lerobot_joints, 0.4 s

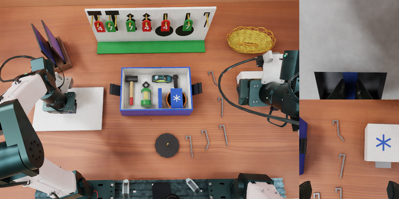R joints -3 65 61 -56 -2 -4, 279 -259 216, 50 2 -87, 3 -100 0, 81. L joints 15 105 58 -44 -1 16, 284 333 19, -1 0 -100, 1 -100 0, 12. Camera 56 26 795, 32 1 -95, -1 -100 -1
{"right_j1.pos": -3.1, "right_j2.pos": 65.3, "right_j3.pos": 61.5, "right_j4.pos": -56.3, "right_j5.pos": -2.3, "right_j6.pos": -4.4, "right_grip.pos": 84, "left_j1.pos": 15.3, "left_j2.pos": 104.9, "left_j3.pos": 57.8, "left_j4.pos": -43.6, "left_j5.pos": -0.9, "left_j6.pos": 15.8, "left_grip.pos": 12}

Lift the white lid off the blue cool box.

{"right_j1.pos": -3.1, "right_j2.pos": 65.3, "right_j3.pos": 61.5, "right_j4.pos": -56.3, "right_j5.pos": -2.3, "right_j6.pos": -4.4, "right_grip.pos": 84, "left_j1.pos": 15.3, "left_j2.pos": 104.8, "left_j3.pos": 58.1, "left_j4.pos": -43.9, "left_j5.pos": -0.8, "left_j6.pos": 16.0, "left_grip.pos": 30}
